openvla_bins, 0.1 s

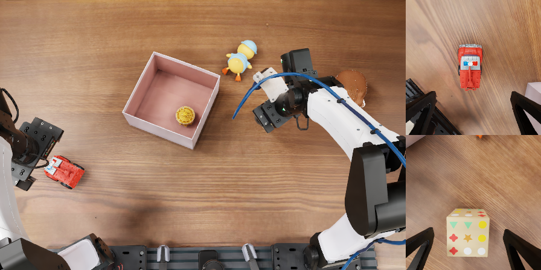R 176 -62 889, -19 7 98, 80 -57 19, 84. L -346 51 747, -5 24 97, 43 -87 24, 92. Camera 884, 1 -31 -95

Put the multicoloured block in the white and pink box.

128 129 130 128 128 128 225 128 128 128 128 128 128 241
